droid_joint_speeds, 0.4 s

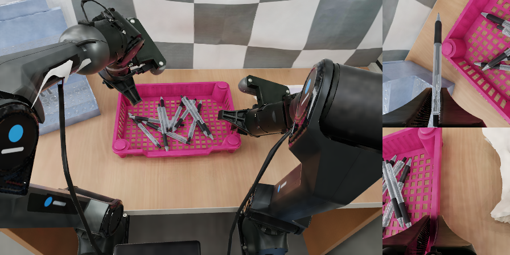R joints -21 78 -18 66 31 -73, 239 -132 44, 50 34 -80, 4 -93 -37, 7. L joints -21 73 -45 35 48 13, 292 154 149, 50 27 -82, -61 -56 -56, 9. Camera -192 1 581, 62 -3 -78, -2 -100 2

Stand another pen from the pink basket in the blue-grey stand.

[0.00, 0.00, 0.00, 0.00, 0.00, 0.00, 0.99, 0.17, 0.26, -0.29, 0.46, 0.36, 1.28, 0.97]
